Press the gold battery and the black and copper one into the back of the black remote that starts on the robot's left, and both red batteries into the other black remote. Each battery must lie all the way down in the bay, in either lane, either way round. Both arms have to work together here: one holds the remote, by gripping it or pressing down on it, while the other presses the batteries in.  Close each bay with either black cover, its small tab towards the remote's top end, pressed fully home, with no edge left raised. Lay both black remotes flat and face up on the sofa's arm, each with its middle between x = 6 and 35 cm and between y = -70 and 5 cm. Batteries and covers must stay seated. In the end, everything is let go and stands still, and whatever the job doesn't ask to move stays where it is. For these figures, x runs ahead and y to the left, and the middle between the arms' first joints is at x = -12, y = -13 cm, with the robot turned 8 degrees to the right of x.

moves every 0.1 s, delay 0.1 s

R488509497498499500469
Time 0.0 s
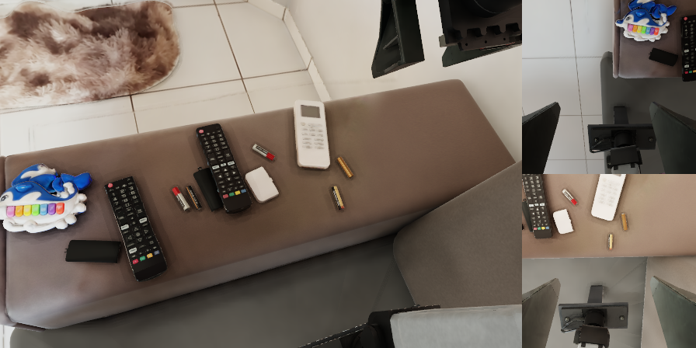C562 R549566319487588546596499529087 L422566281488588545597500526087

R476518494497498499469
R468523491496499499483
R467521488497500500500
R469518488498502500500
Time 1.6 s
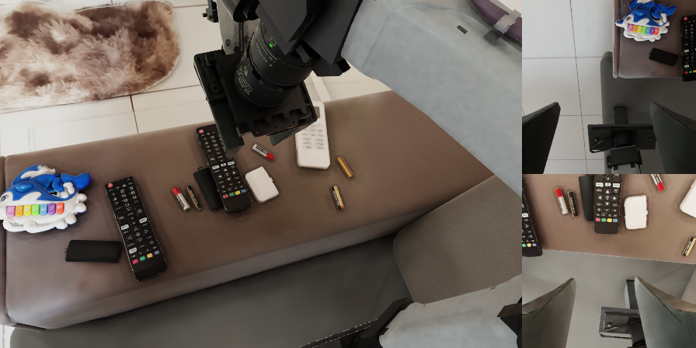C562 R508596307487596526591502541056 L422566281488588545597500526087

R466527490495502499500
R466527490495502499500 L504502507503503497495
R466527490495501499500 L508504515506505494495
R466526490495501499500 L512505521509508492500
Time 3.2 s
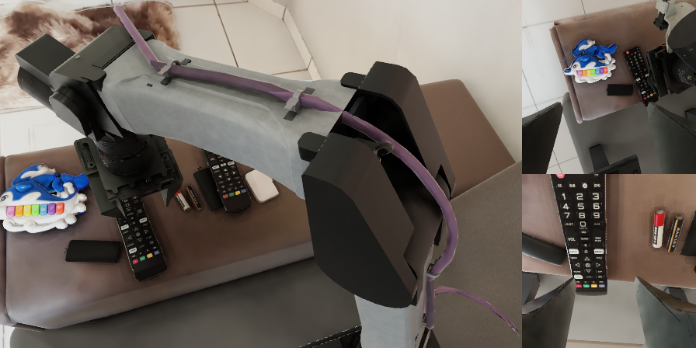C562 R475626297495600508589501545056 L431572298520574564596473502082

R483504498498501503500 L507496507507505496500
R485504497 L507496507506505496500
R485504497499500502500 L507495506506505496500
R484504497 L506495506506504497500
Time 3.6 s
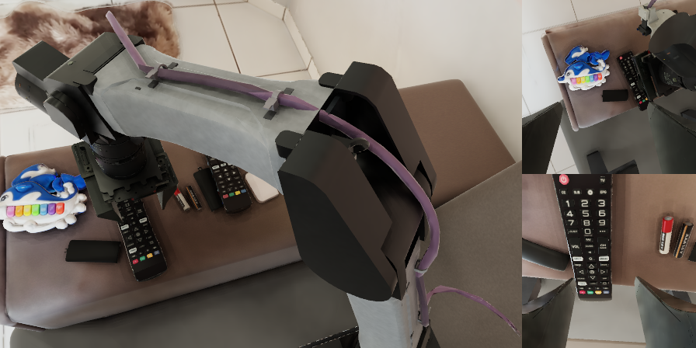C562 R474629296496600506590501545056 L432573300524572566595470498082

R486502497 L505496504505503498500
R488499498 L503495503504502498500
R488497500500501503500 L503493502504502499500
R488497500500501503500 L503493502504502499500
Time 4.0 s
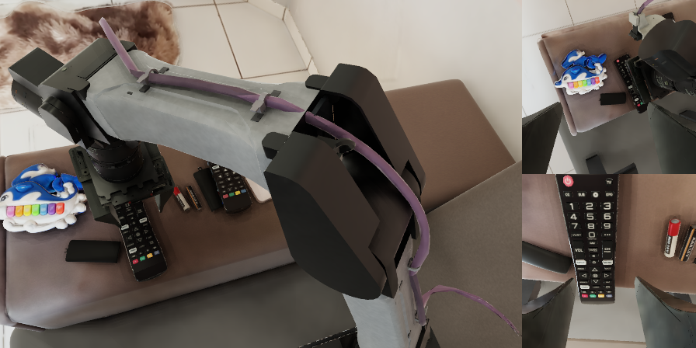C562 R473630296497600505589500545056 L433573301526570567595468496082

R488497500500501503500 L503493502504502499500
R490498499 L503493501503502499500
R492499498 L502494500503501499500
R494499498 L501495500
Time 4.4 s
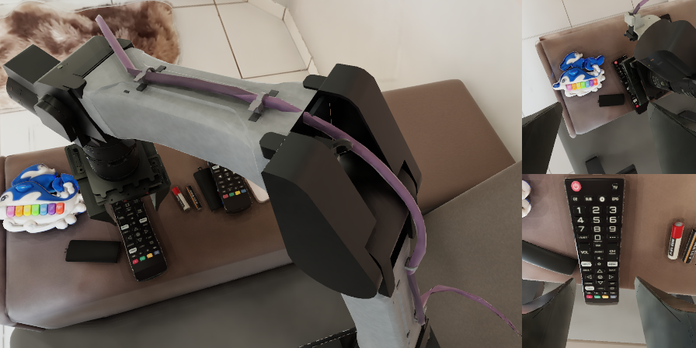C562 R471630296495600506589502545056 L434573302527569567594467495082

R496499499 L500495500
R498500500 L500497499
L500497498
L500497498
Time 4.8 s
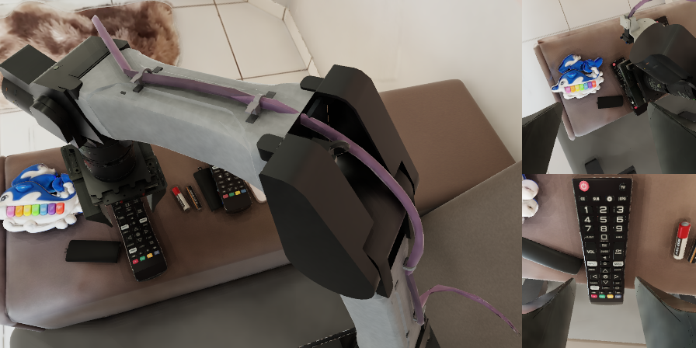C562 R470630296494600505590503544056 L434572302528567568594467494082

L500498499
hold
hold
hold
